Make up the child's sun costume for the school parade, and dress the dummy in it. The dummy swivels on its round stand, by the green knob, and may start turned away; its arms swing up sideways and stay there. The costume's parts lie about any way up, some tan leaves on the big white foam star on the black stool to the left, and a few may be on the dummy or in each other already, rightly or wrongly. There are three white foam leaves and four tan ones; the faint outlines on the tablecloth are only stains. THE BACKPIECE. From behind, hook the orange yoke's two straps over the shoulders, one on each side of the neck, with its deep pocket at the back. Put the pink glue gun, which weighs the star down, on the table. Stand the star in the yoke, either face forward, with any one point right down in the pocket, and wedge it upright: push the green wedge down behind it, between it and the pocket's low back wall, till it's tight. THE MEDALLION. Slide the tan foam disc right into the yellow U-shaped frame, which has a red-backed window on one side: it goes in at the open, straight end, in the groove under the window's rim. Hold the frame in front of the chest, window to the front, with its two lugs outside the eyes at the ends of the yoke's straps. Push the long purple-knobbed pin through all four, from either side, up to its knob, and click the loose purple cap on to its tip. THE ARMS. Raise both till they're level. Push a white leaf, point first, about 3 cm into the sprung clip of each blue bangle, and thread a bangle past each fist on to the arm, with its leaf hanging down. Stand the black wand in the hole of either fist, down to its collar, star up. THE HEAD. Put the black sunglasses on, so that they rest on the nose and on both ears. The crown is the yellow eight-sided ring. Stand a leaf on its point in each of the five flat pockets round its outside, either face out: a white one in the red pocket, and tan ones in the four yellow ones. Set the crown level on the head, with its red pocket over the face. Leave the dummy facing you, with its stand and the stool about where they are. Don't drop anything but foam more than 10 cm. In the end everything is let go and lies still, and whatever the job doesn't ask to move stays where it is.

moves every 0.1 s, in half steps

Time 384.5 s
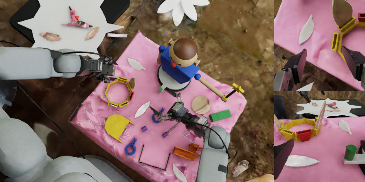C575 R526799324425526561563500578100e560743201 L485795352548585522489530405055e382673313

L471504544517530516500
L473504543516532514500
L474506545518532513500
L475508542518530513500
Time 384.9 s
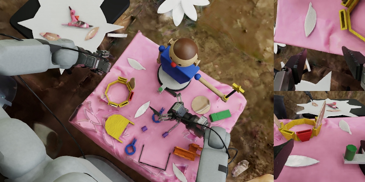C575 R526799324425526561563500578100e560743201 L479796360544587522464539415055e382672314

L476510540516530514500
L477510542516532514500e503514501
L477510543518532513500e503514501
L477510542518530513500
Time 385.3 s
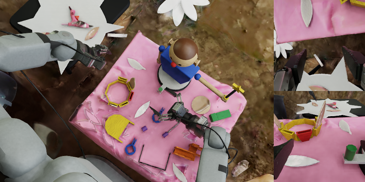C575 R526799324425526561563500578100e560743201 L474798368540589523441544432055e383674314

L476512540516530514500
L478512541516532514500
L477516542516532514500
L476516540516530514500
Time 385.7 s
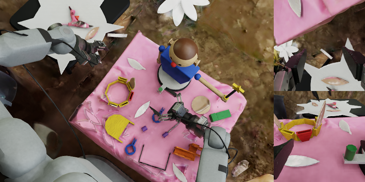C575 R526799324425526561563500578100e560743201 L469801375536590525423544454055e385676316

L474516541516530514500
L477516542518532513500
L477518543518532513500
L477520539516532514500
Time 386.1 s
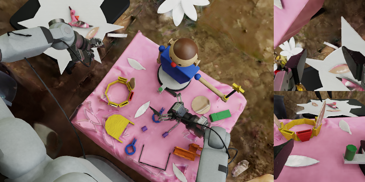C575 R526799324425526561563499578100e560743201 L463805383533590528410539479055e387677318

L478520541516532514500
L478520541517530511500
L477522542517530511500
L473524539516532514500
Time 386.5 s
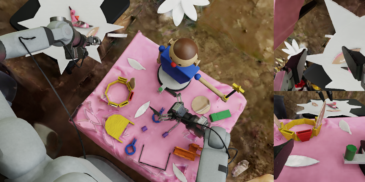C575 R526799324425526561563499578100e560743201 L459809390531590531405532502055e389679319

L476526540516532514500e513524504
L477526539516532514500e513526504
L477528539516530514500
L476528540516530514500
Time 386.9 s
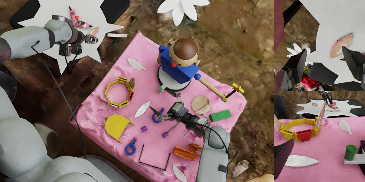C575 R526799324425526561563499578100e560743201 L454814398530589535406520529055e392683320

L478528536515528512500
L480524531512524510500
L483520524511520508500
L490510516506510503500
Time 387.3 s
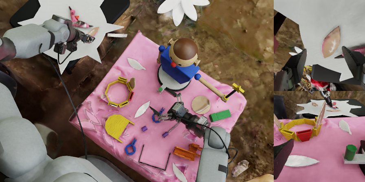C575 R526799324425526561563499578100e560743201 L449819405529588538412509547055e396686322

L495508512504508503500
L497510511505510504500
L497510511506510503500
L498508510505510502500
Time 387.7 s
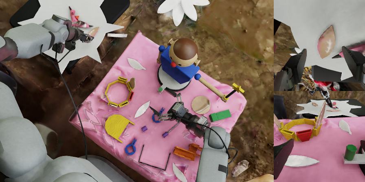C575 R526799324425526561563499578100e560743201 L448820407529587539415505552055e398687323

L497508508504508503500
L495508507504508503500
L497508508504508503500
L497508506502506504500
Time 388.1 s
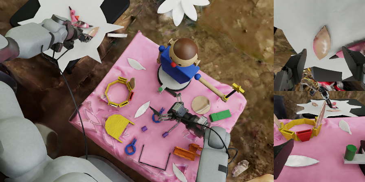C575 R526799324425526561563499578100e560743201 L447822409530587540418502557055e399689323

L503504501
L504500500
L506500499
L506500499
L506500499
L506500499
L506500499
hold
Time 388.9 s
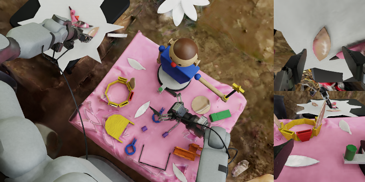C575 R526799324425526561563499578100e560743201 L447822409529587540419501558055e400689323

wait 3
L504502503
L505506504
L504508507
L502508508
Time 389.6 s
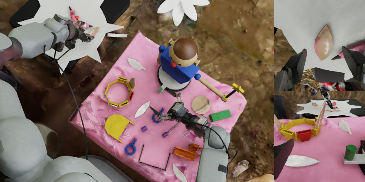C575 R526799324425526561563499578100e560743201 L448823410530587540419501558055e401690324

L502510508
L504510507
L503510505
L501510506
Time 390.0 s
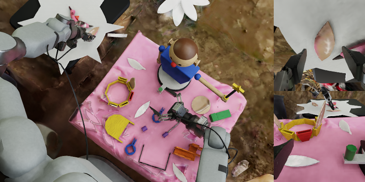C575 R526799324425526561563499578100e560743201 L450825411530587540419501559055e403692324

L501512506
L501512506
L501512506500498500500
L500510504
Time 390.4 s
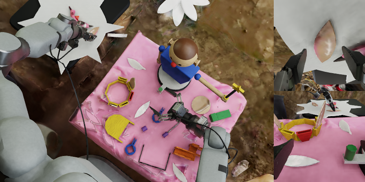C575 R526799324425526561563499578100e560743201 L451827412530587540419501558055e406694325

L500510504
L501510506
L500508504
L499510503
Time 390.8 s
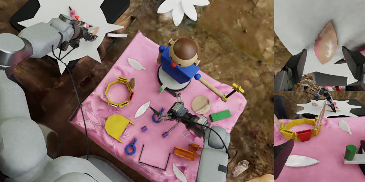C575 R526799324425526561563499578100e560743201 L451828413530587540419501558055e408696325

L496510502
L500500500
hold
hold
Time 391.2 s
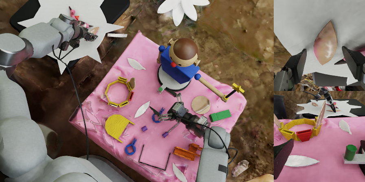C575 R526799324425526561563499578100e560743201 L452829413530587540419501558055e408696325

hold
L499500498500500500460
L499500498500500500460
L501500497499500498460
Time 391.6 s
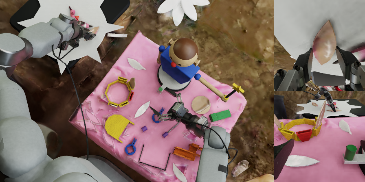C575 R526799324425526561563499578100e560743201 L451828414530587540418501558036e408696325

L503502496499500498466
L501502497500500500466
L501502497500500500466
L501484497
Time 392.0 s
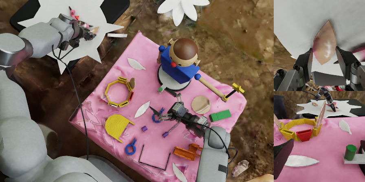C575 R526799324425526561563499578100e560743201 L452828413530587540419501558036e407695325

L501466497
L498454501
L497452504
L501470502
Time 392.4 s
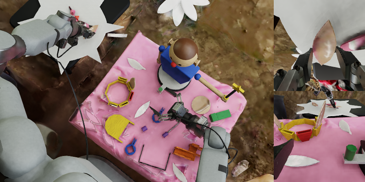C575 R526799324425526561563499578100e560743201 L451821413530587540419501558036e403690325

L502486504
hold
L497498504
L497498504
L496498502
L496498502
L497498504
L497498504
L497498504
L497498504
L497498504
L496498502
L496498502
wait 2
L508472473494484497490
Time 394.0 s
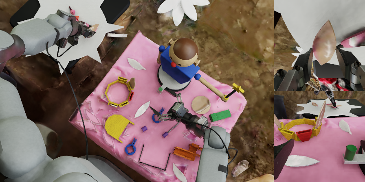C575 R526799324425526561563499578100e560743201 L452820413530587540419501558036e403690325

L521448446488470495490
L544432429486468491490
L555432424488468490490
L549434425486468491490
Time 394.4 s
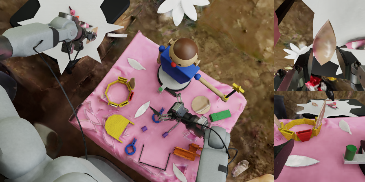C575 R526799324425526561563499578100e560743201 L456808400521590539406509532036e393681321

L546438424485470492490
L545442427483470493490
L545448427481470494490
L542454433482472496490
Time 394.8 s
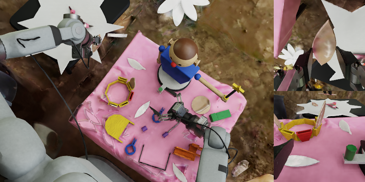C575 R526799324425526561563499578100e560743201 L463797385516594531401514507036e389677319

L537460438480476497490
L528472458487484496490
L524476460485484497490e498508496
L523476445478478498490e502512499
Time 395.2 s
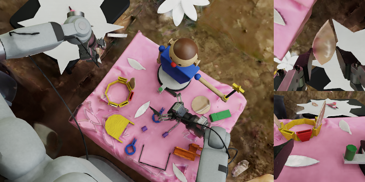C575 R526799324425526561563499578100e560743201 L467792375513597521402516490036e389677319

L524482460486486498490
L529484456483488498490
L529484440474480498490
L527484461483486498490
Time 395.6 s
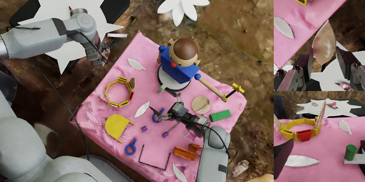C575 R526799324425526561563499578100e560743201 L472789365513599508404514476036e390679320

L527488461481490499490
L527488443472484499490
L524490463481490499490
L520492465481490499490
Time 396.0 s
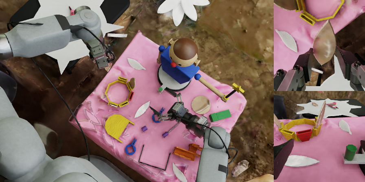C575 R526799324425526561563499578100e560743201 L476787355513599494406511466036e393680321

L526494446470486500490
L533496438465486498490
L533500438465486498490
L529508440465488498490
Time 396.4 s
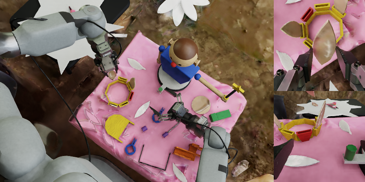C575 R526799324425526561563499578100e560743201 L483786342517594471410502456036e397683323

L529514435464490496490
L528518436462492497490
L525522435462494497490
L515518463478496498490
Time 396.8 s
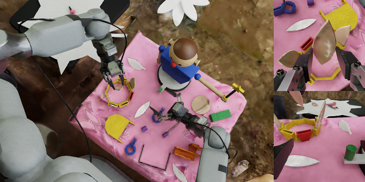C575 R526799324425526561563499578100e560743201 L489788330521584450412494452036e403689325

L508520469481498499490
L515516460476498497490
L516520458476498497490
L506516477487498500490
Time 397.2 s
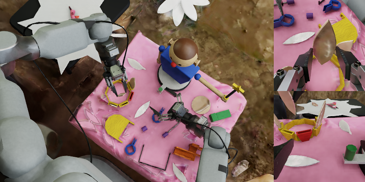C575 R526799324425526561563499578100e560743201 L492790323524575439413489452036e407694326

L503514480489498501490e516496510
L508510476487498498490e520494512
L505512479488500499490
L503510485491500500490
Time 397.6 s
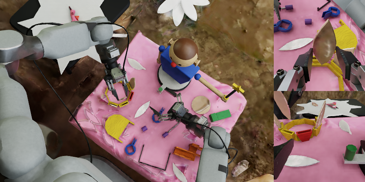C575 R526799324425526561563499578100e560743201 L493792319525571434413487452036e410694327

L504508487493500499490
L502508486493498499490
L503508485491498500490e516494510
L503508485491500500490e520492512
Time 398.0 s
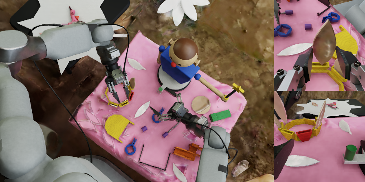C575 R526799324425526561563499578100e560743201 L494793316527566430413485453036e412695328

L502510490
L500506496
L501502497
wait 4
L505504497
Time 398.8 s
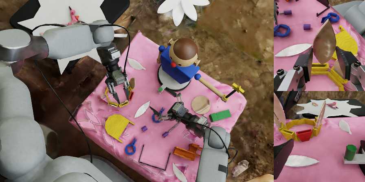C575 R526799324425526561563499578100e560743201 L494794316526565429413484453036e414694328

L509508495
L507506496
L500508500
L496512502e514490509
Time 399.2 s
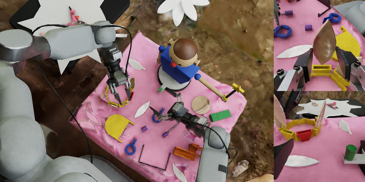C575 R526799324425526561563499578100e560743201 L496795315527565429413484453036e415695329

L496516502e514488510
L496514505
L497514504
L497514504
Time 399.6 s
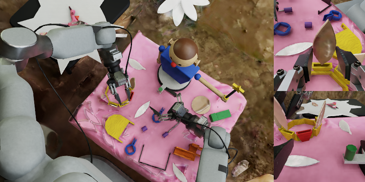C575 R526799324425526561563499578100e560743201 L496797316526565429413484453036e417694330

L496514502
L496514502
L498512501e512494505
L498512501e512494505
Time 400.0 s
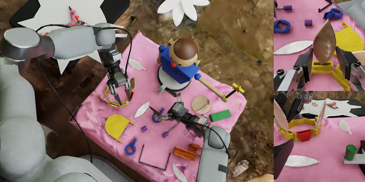C575 R526799324425526561563499578100e560743201 L495799316527565429413484453035e419694330

L495512503499500498490
L497512504
L495514503
L496514502499498498490
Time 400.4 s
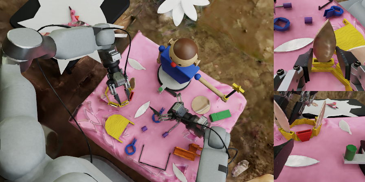C575 R526799324425526561563499578100e560743201 L495801317528564429413485453035e420695330

L496514502
L496510502
L500508500498500496490
L498510501e510500502
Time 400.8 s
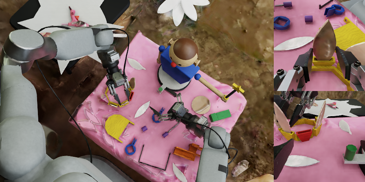C575 R526799324425526561563499578100e560743201 L495803317529563428413487453035e421696330

L496514502499500498490e510502502
L495510503
L499504503
hold
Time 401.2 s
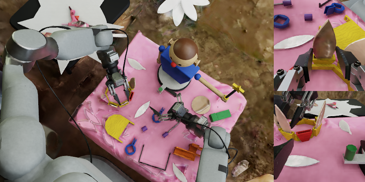C575 R526799324425526561563499578100e560743201 L494804317530563428413487453035e422697330

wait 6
L500500500499500498514
L500500500499500498513
L498500501500500500511
hold
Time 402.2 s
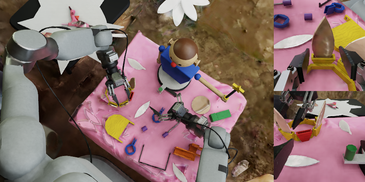C575 R526799324425526561563499578100e560743201 L494805317530563428413487453046e422697330

hold
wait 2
L493484517
L487470532
L487448561504494500510
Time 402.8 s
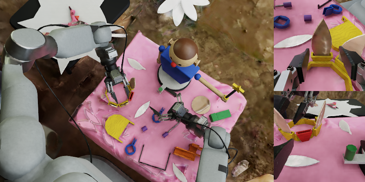C575 R526799324425526561563499578100e560743201 L492801320530563428413487453048e421695331

L486434577507492501510
L501422585513486504507
L519420585517480507500
L527444578518478504500
